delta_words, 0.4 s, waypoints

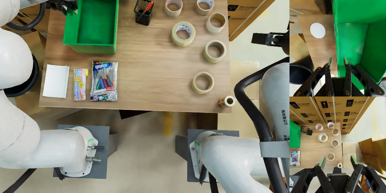R 373 564 266, 1 88 48, 100 1 -5, 85. L -337 836 524, 13 99 -1, 99 -13 -3, 42. Camera 957, 0 99 16, 100 0 0

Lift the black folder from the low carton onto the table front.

L left 4 up 77 near 15 tipaway 1 cw 1 tipleft 1 open 6
